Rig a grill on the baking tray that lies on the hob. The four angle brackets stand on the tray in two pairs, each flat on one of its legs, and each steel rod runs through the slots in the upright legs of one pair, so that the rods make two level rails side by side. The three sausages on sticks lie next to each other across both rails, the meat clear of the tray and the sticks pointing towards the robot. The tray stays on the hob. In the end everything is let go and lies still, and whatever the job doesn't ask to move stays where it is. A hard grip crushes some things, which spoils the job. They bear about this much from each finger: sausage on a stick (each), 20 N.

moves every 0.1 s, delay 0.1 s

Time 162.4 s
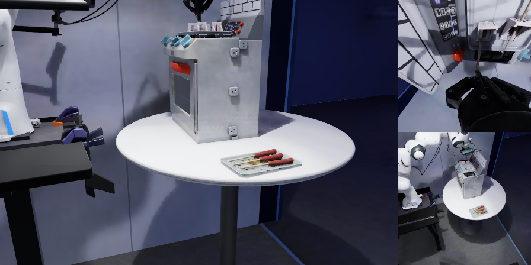C518 R500487606502586551404517476004e399428506

R496498489
R495497490
R494495492
R493494494
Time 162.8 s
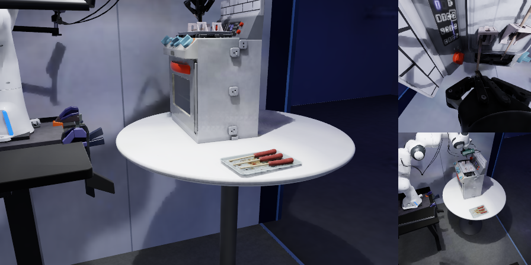C518 R501488605502586551404517476004e399428505

R493493494
R493493494
R493493494
R494494494
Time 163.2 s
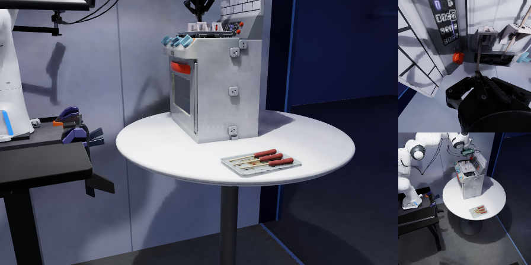C518 R500488605502586551405517475004e399428505

R496496495
R498499497
hold
R500502502
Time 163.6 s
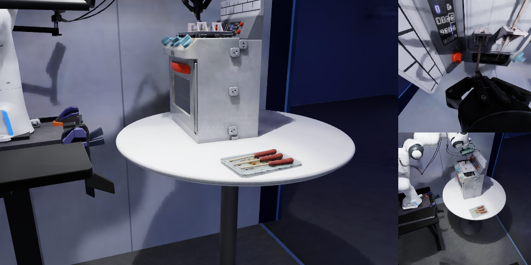C518 R499486603503586550405518475004e396426504

R501502503
R501501503
R502500503
R502500502
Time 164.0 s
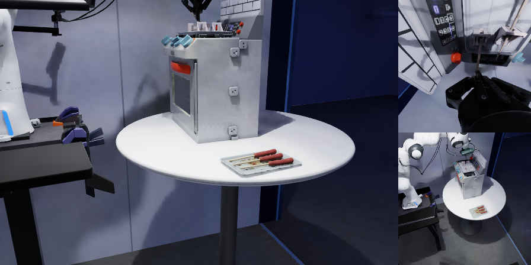C518 R499486603503586550405518475004e396426504

R502500502
R502500502
R502500502
R502500502
R502500501
R502500501
R502500501
R502500502
R502500502
R502499501
R501499501
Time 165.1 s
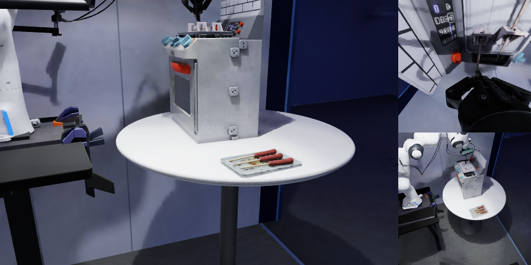C518 R499487603503586550405518475004e397426504

hold
hold
hold
hold
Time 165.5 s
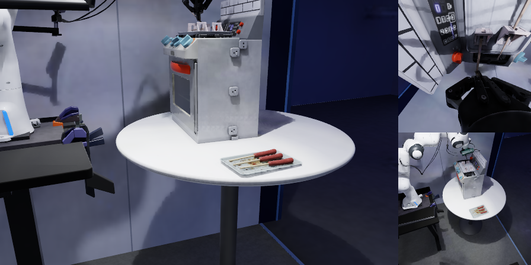C518 R499486604503586551405518475004e397426504

R500501497
R502501495
R502501494
R502502493
R501501493
R500501494
R500501494
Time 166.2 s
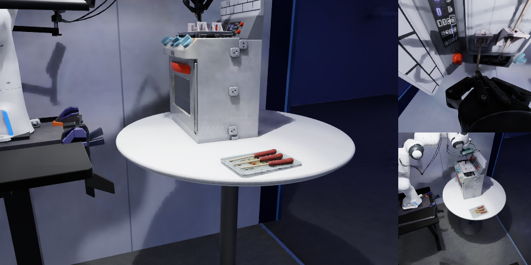C518 R500487603503586550405518476004e397426504

R499502494
R499502493
R498502493
R498502493
R498502493
R497502493
R497502492
R496502493
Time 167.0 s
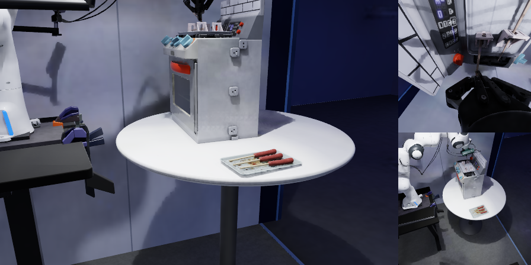C518 R501487602504586551405518476004e397427504

R495502494
R495502495
R495501495
R496501495
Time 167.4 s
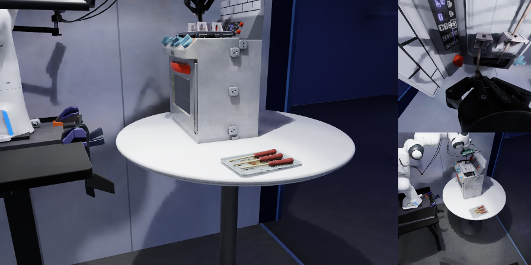C518 R501487601503586551405518475004e397427504

R497500495
R497500495
R496499496
R496499496
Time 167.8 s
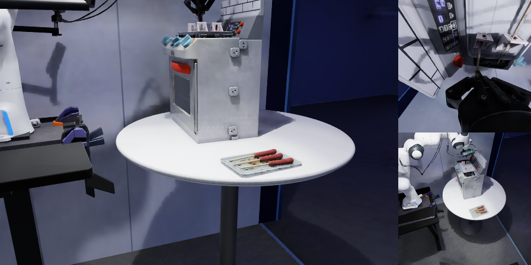C518 R501488600503586551405518475004e397426504

R495499497
R495499497
R495499497
R496499498
R497498498
R498499499
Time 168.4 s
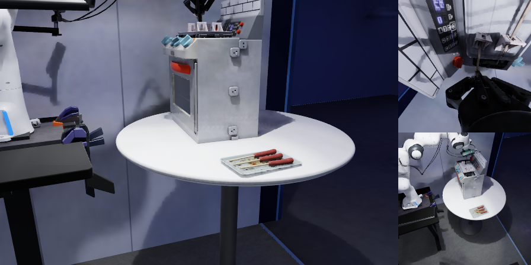C518 R501488600503586551405518475004e397426503

hold
hold
hold
hold
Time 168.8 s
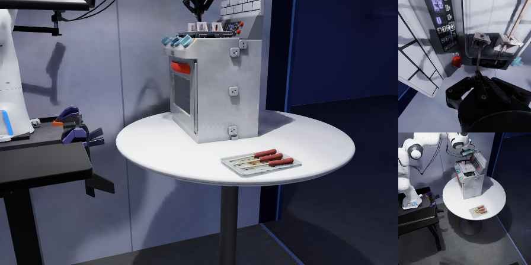C518 R500487600503586550405518475004e396426503

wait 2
R500498502
R499496503
R499496503
R499496502
R500497500
R501498499
R502499499
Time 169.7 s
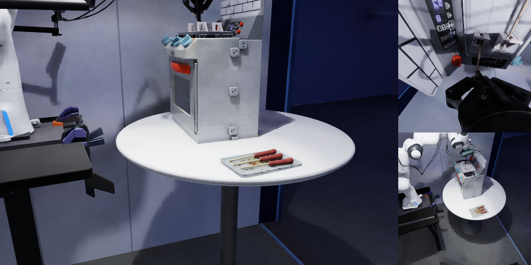C518 R500487600503586551405518475004e396425503

R502500499
R502501499
R502502499
R501502499
R500503499
R499502499
R499501499
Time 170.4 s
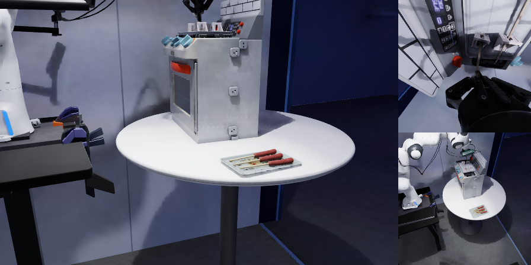C518 R500487599503586551405518475004e396425503

hold
R499499499
R500498499
R501498499
R501498499
R502499499
R501500499
R501501499
R500502499
R500502499
R499502498
R499501498
R499499498
R499498498
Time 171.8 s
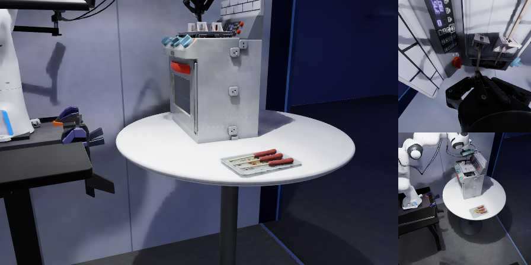C518 R500487598503586551405518475004e396425502

R499497499
R500497499
R500499498
R500501498
R500502498
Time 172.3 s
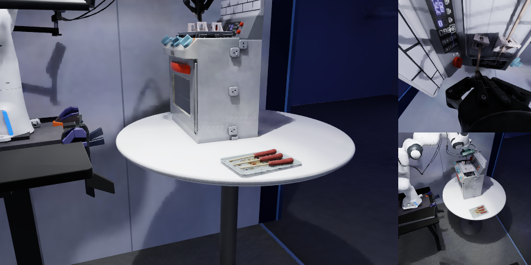C518 R501487598503586551405518475004e396425502

R499502498
hold
hold
hold
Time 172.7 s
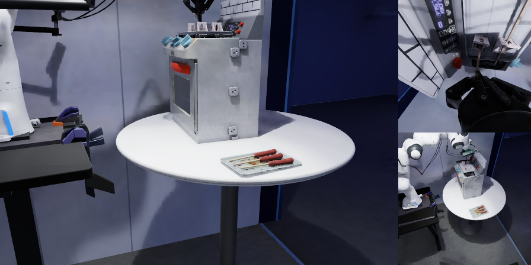C518 R501487598503586551405518475004e396425502

hold
R501502499499500500495
R503503499498500499495
R504505498496500499495
R505506497495500498495
R506509495492501497495
R507511493490501497495
R507513492488502497495
R507514491487503497495
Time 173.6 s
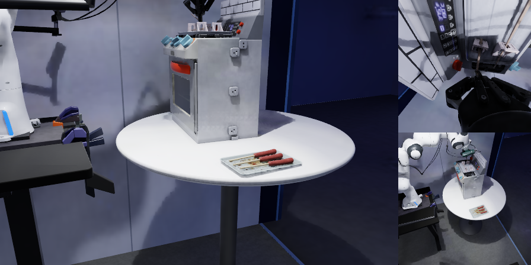C518 R501489595505589545406519473004e396425503

R508514491486503496495
R509514490485503496495
R510513490485503496495
R510511490485504496495
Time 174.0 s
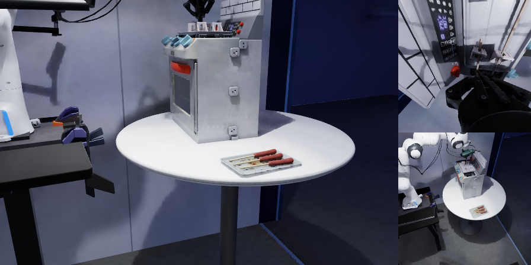C518 R502493591508594534406519470004e395425504

R511508494489504496495
R511506496490504496495
R511505496490503497495
R511504497491503497495
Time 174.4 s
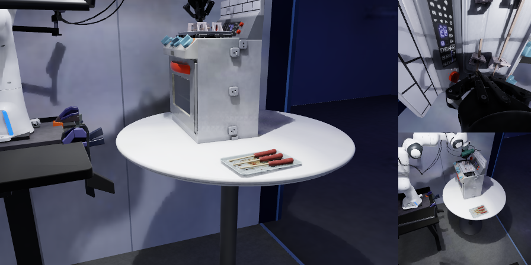C518 R502495588511596525407519469004e395425505

R511504498492503497495
R512505499492504497495
R511505500493504497495
R511505501493503497495
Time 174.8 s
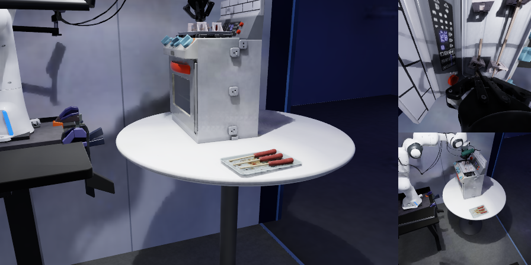C518 R503496586513597519407519468004e395425505

R511504503495503498495
R510503504496503498495
R510502505497503498495
R510501505497503498495
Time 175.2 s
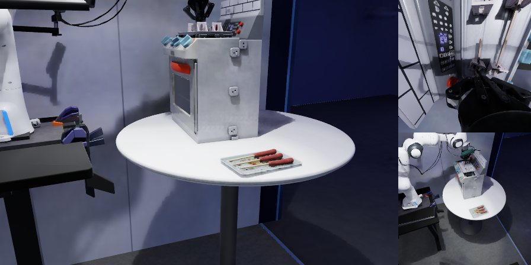C518 R503497585514598517407519468004e395426506

R510501506497503498495
R510501506497503498495
R509500506498503499495
R507499505
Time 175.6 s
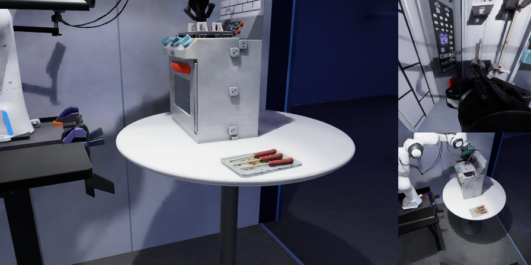C518 R504498586515598515407519469004e396427507

R505498503
R503498500
R501498499
hold
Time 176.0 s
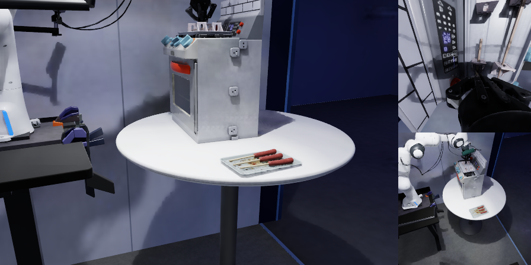C518 R506497587515598514406519470004e397428508

hold
hold
R498500499
R498500499
R498500499
R498500499
R498500499
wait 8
R498500499500499500514
R499500500500499500510
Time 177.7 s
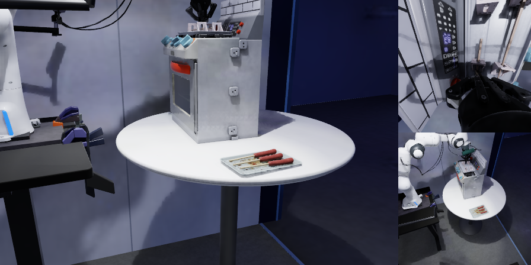C518 R506497587515598514406519470005e397428508

R499499500500499500509
hold
hold
hold
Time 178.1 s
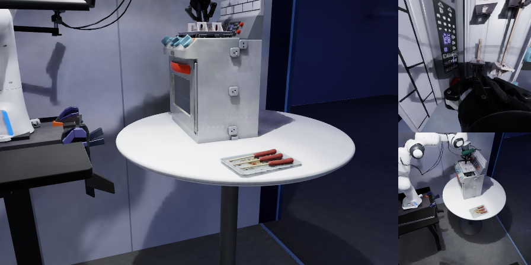C518 R505497587515598514406519470014e397428508

hold
hold
hold
hold
hold
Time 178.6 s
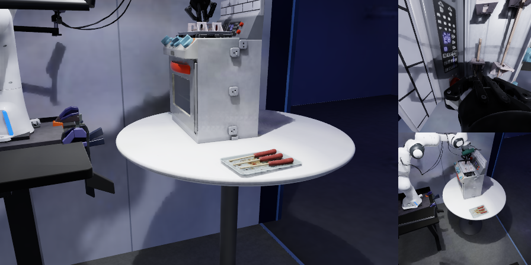C518 R505497587515598514407519469014e396428508

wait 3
R500486500
R500472500
R502468497501501500506
R505468494501501499506
R507480489497502498500
R509490485492502497500
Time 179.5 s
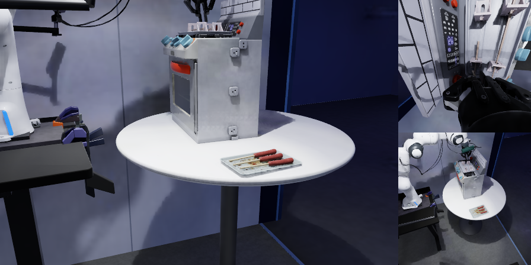C518 R505488584516598514407519470020e395427507

R511497483488503496500
R513499482486505495500
R514500478490505496500
R514501476494504497500
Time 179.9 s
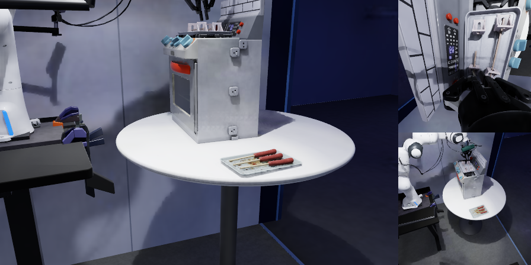C518 R506488577518598503407518468020e395426506

R513501481497504498500
R510509487498503498500
R506515494
R505518498
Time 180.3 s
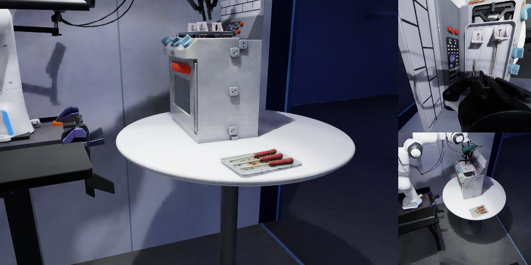C518 R508490573518598500406518470020e395426506

R506517501
R508515502500501497500
R509513502500501497500
R510510502500501497500
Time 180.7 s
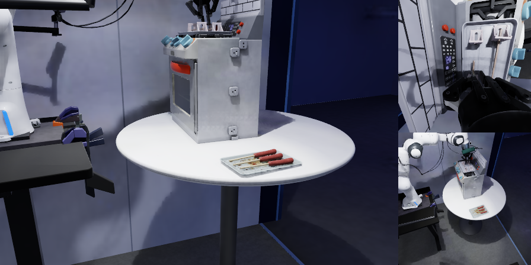C518 R507494572517599499406516470020e395426506

R511509502500501496500
R512510503500501496500
R512510503501501496500
R511509503501502496500
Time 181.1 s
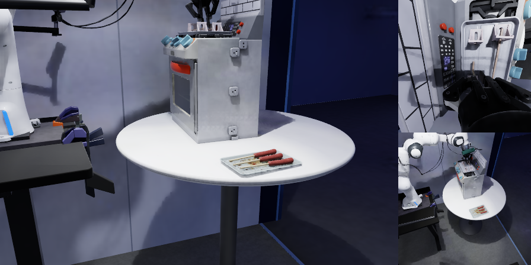C518 R507496572517599499406516469020e395426506

R511509503501502497500
R511507503500502497500
R511506503500502497500
R511506503501502497500
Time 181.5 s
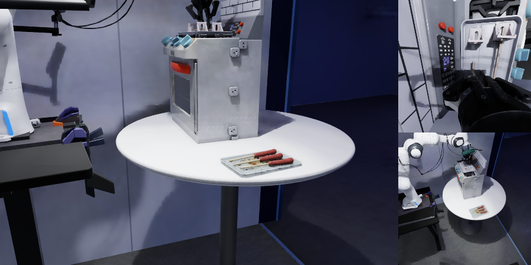C518 R507497572517598499406516469020e395426506

R511505503501502497500
R511505504501502497500
R509505504500502497500
R506504504
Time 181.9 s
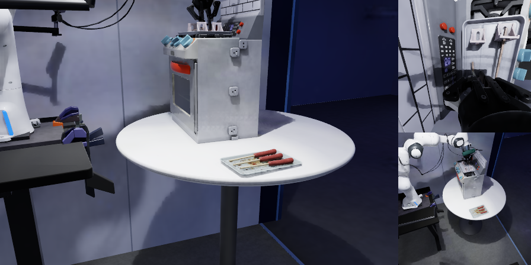C518 R509498572518598500406518470020e396427506

R503501503
R501498503
R500496501
R500496500
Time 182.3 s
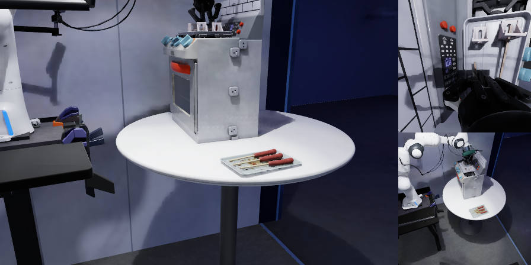C518 R510499573520598499406519471020e396427507

R501496499
R500497499
R500498499
hold
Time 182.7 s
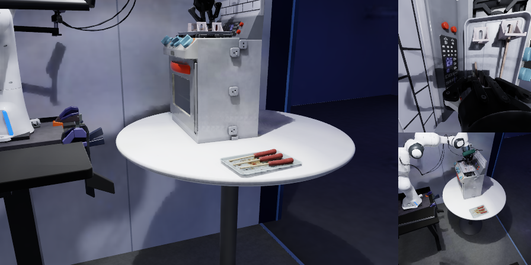C518 R511498573521598499406520471020e396427507

hold
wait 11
R499499500500499500479
R499499500500499500479
R499499500500499500483
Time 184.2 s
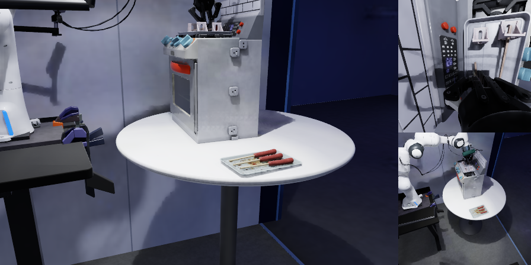C518 R510498573520598499406519471006e396427507

R500499500500499500493
R500499500500499500494
R500500500500499500494
hold
hold
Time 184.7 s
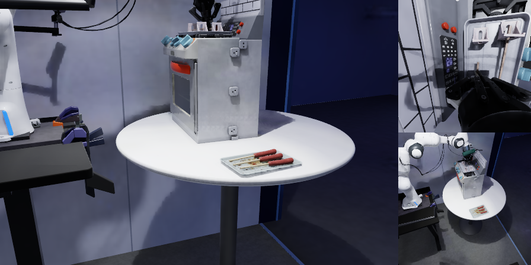C518 R510498573520598499406519471005e396427507

hold
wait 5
R499498500502501501494
R499496499504502501494
R500496496506502502494
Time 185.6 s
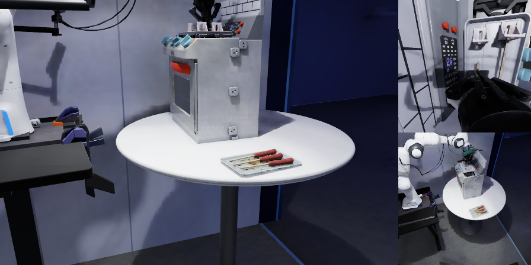C518 R510498572520598499406519471005e396427507

R500497494507502502494
R501499490506501502494
R501501488505500502494
R499502491504500501494
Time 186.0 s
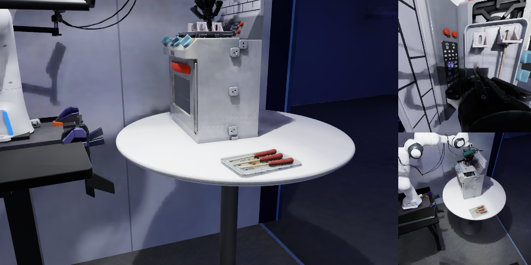C518 R512496569519598502406519473005e396426505

R499503492504500501494
R498503494504500500494
R499503494503500500494
R499502496503500500494
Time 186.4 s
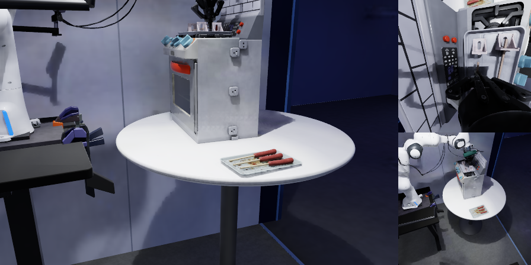C518 R512497566518598502406518473005e396426504

R500502496503500500494
R500503495504500500494
R499503496504500500494
R499503497504500500494
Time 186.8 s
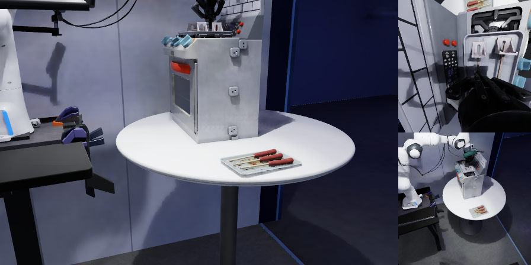C518 R513497564518598502406518473005e396426503

R499502498503500499494
R499502500503500499494
R499502502503500499494
R499502502503500499494
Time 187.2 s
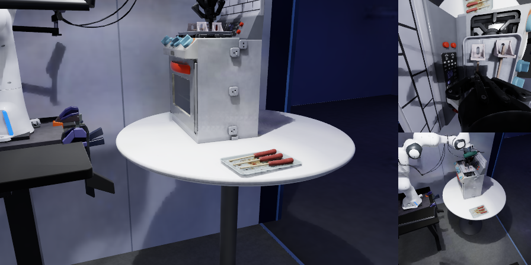C518 R513496563518598502405518472005e396425503

R500503502503500499494
R500503502503500499494
R499503502503500499494
hold
hold
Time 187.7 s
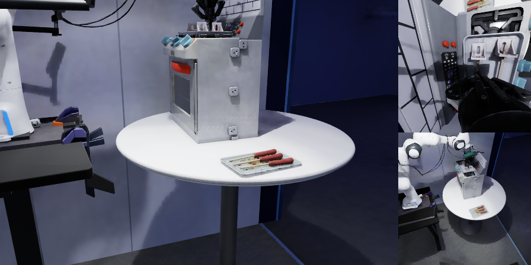C518 R513497564519598505406519473005e395425502

hold
hold
hold
hold
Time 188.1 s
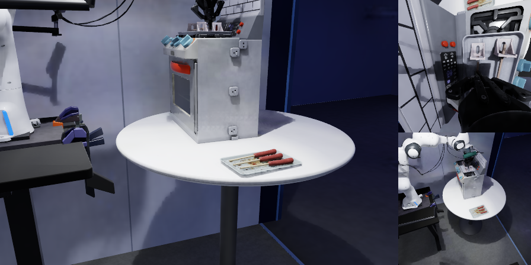C518 R512497563519598505406519473005e395424502

hold
R502500497
R503500495
R503500493
R503500493
R502500494
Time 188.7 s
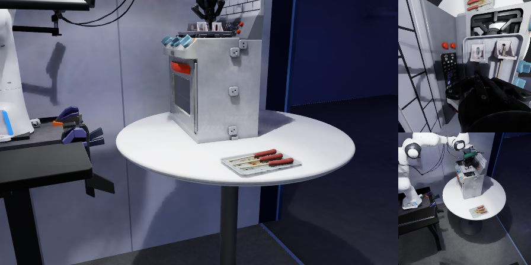C518 R513497562519598505406519473005e395424502

R501499495
R501499497
R501499498
R501499499
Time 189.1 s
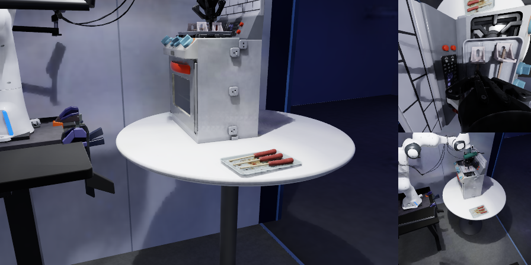C518 R513497561519598505406519473005e395424501

R502500499
R502500498
R503500498
R503500498
R503500499
R504500500
R504500500
R504500500
R505500500
R505500500
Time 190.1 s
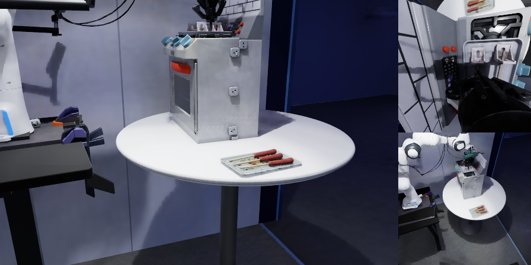C518 R514497560519598505406519473005e395424501

R505500501
R504499501
R502498500
R501499499
R500500499
R501500498
R502500497
R502500498
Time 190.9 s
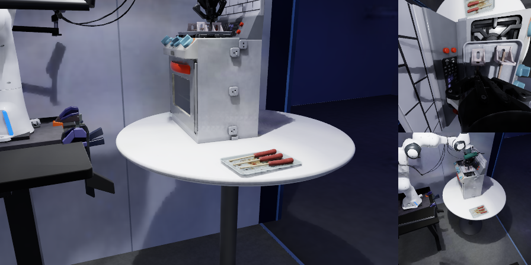C518 R514497560519598505406519473005e395424501

hold
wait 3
R500500498
R501500496500498500495
R501500493
